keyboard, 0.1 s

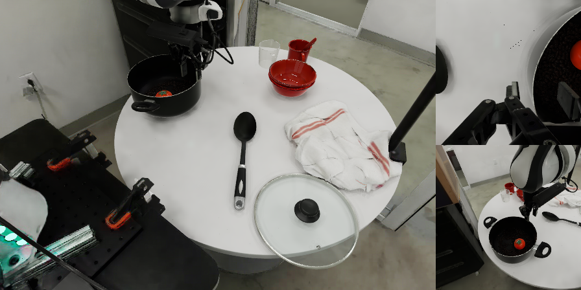R -89 476 697, -2 100 -1, -87 -1 50, 48. Camera 628, -1 76 65, 100 2 0

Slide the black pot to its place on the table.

> x1
